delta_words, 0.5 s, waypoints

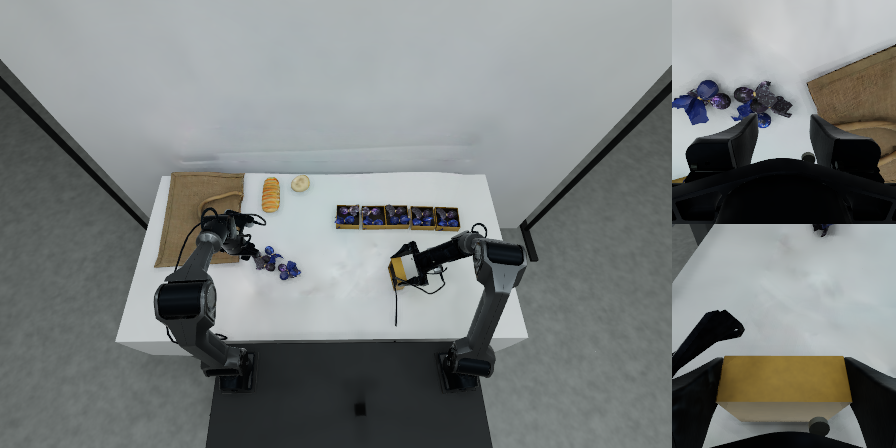R 201 1062 411, -78 61 -12, -17 -3 98, 85. L -295 983 441, -3 99 13, -94 -7 33, 50. Camera 1141, 0 88 48, 100 0 0

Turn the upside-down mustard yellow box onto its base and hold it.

R down 12 near 6 tipnear 1 ccw 1 open 15 L right 0 open 1
